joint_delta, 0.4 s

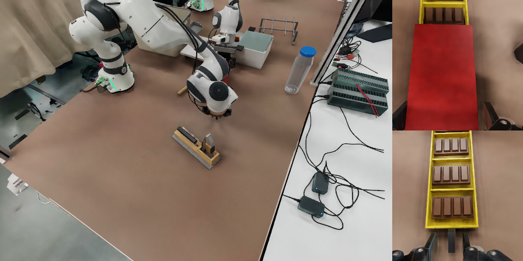R joints -26 41 22 -103 11 128 -125, 595 -500 26, -17 42 -89, 93 36 -2, 35. L joints -51 64 -6 -67 -15 154 31, 471 -181 13, 7 -44 -90, -95 -32 7, 89. Camera 862 -1147 851, -31 50 -81, 88 48 -3

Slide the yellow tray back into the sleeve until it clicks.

R510508492505490515499465 L469490542479516520467460
